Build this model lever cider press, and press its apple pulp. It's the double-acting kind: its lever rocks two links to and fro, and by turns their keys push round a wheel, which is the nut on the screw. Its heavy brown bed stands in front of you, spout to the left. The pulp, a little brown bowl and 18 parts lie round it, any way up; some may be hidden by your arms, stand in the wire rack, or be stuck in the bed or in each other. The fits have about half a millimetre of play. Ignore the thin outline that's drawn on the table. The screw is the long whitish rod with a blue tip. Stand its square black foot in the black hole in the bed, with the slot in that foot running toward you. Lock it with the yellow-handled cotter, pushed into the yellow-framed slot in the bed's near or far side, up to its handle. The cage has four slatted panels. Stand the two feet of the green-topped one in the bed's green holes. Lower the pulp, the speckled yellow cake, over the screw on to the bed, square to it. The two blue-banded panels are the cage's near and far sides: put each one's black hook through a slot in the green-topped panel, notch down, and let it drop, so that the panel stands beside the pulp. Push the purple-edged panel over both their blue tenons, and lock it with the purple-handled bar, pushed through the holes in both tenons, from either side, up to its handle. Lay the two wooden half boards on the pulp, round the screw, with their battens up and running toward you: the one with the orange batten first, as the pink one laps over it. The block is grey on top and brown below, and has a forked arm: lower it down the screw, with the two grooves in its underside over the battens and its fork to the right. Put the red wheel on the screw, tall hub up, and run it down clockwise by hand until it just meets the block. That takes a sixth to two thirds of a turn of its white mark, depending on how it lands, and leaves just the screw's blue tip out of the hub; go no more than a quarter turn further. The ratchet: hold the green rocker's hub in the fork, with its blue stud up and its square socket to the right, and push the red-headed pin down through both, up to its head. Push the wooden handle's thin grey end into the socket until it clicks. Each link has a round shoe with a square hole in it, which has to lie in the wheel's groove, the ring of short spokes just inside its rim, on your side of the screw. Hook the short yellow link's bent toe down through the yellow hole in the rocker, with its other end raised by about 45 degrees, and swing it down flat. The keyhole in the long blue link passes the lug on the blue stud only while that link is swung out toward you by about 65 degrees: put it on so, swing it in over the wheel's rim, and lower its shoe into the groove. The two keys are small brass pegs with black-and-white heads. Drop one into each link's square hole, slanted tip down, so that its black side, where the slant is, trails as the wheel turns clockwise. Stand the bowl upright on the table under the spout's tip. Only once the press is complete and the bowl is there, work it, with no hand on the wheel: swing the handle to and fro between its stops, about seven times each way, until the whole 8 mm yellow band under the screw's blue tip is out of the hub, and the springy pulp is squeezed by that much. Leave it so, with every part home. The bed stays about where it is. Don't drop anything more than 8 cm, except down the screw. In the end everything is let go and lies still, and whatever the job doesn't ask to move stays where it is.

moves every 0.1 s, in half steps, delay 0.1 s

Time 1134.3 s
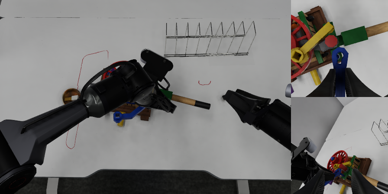C566 R543639316436531570567566532033 L496676326514595529587502451012

L492500498
L494500500
L496500500
hold
hold
